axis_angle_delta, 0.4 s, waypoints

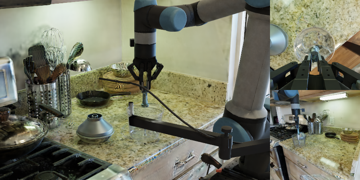R 425 81 195, 0 0 -100, -66 -75 0, 12. Camera -476 1146 620, 63 -71 -30, -75 -66 0

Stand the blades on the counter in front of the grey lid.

position: -1.6 14.4 -0.1; rotation: -0.13 -0.99 -0.03 0.3; gripper: 0.0
